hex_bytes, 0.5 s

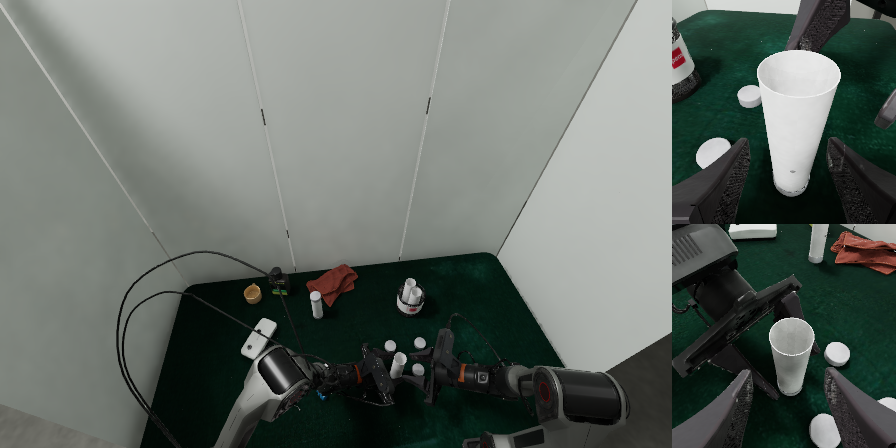R 178 869 305, -76 55 34, 42 2 91, 56. L 144 921 324, 86 41 31, 34 1 -94, 61. Camera 975, -2 71 70, 100 3 0

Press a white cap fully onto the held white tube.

6099727805395DAA4A6F77F4802807800800800611
